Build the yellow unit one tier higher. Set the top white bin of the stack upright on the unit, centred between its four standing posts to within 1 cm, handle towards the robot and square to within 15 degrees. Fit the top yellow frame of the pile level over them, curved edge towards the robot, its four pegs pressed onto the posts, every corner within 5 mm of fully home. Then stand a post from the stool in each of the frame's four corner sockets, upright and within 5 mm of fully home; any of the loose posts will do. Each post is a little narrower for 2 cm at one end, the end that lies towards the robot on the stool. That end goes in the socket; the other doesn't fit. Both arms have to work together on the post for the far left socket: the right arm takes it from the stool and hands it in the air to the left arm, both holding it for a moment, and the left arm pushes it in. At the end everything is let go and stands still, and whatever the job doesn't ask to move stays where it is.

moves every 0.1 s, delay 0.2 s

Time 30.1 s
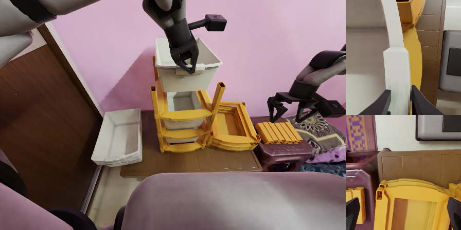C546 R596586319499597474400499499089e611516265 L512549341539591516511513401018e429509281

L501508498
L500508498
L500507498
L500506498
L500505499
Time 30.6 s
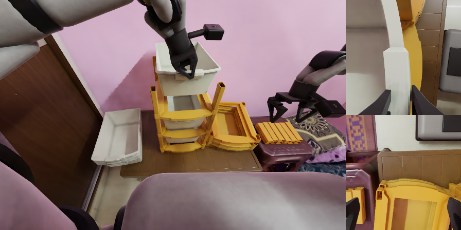C546 R596586319499597474400499499089e611516265 L512553340539591516511513401018e428511282

L501504499
L501504498
L501504498
L501504498
L501504499e500496498
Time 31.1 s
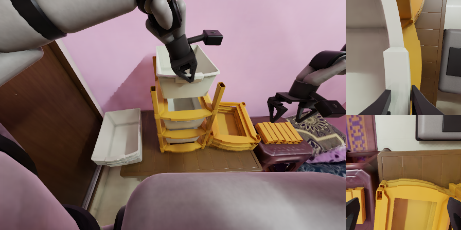C546 R596586319499597474400499499089e611516265 L512556340539591515511512401018e428512283

L501504498e500496497
L499501499
L498501502
L499502501
L499503501
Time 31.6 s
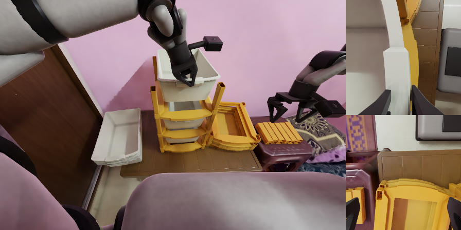C546 R596586319499597474400499499089e611516265 L513558339539591514510511401018e428512283

hold
hold
hold
hold
hold
hold
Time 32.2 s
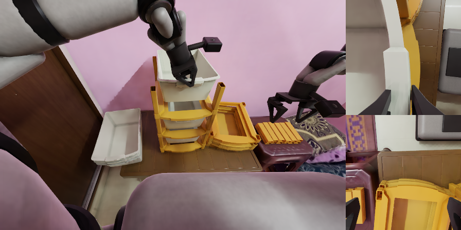C546 R596586319499597474400499499089e611516265 L513559340539591515510512401018e428513283

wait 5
L500504500
L500508500
L500510499499501499490
L500510500
L500509500499500499490
L500508500
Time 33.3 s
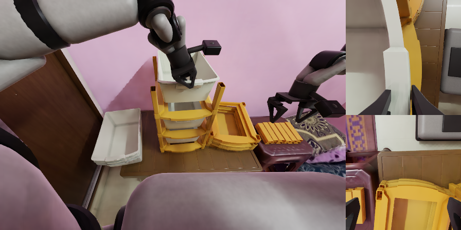C546 R596586319499597474400499499089e611516265 L512562340540591515510512401018e427514283

L500507499499500499490
L500505500
L500506500
L500506500
L500506499
